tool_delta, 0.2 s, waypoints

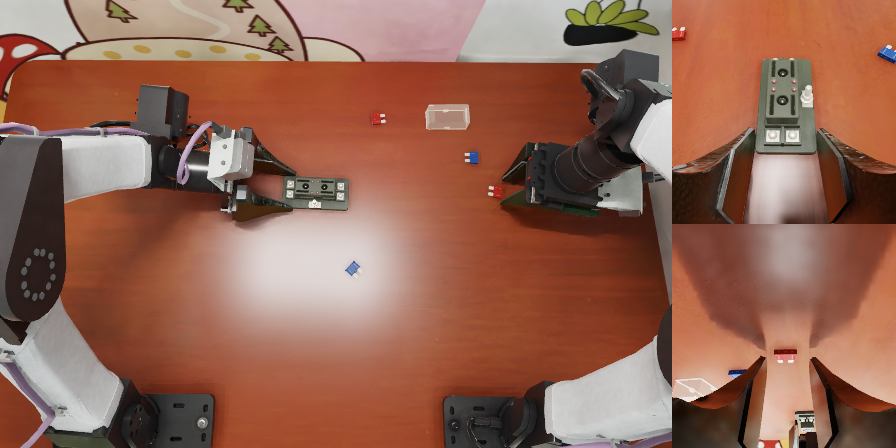R 256 652 212, -10 100 0, -17 -2 -99, 35. L -73 657 216, 98 21 -4, -4 0 -100, 50. Camera 675, 0 97 24, 100 0 0

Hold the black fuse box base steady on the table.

R501493502504501498499 L508502497499500500484
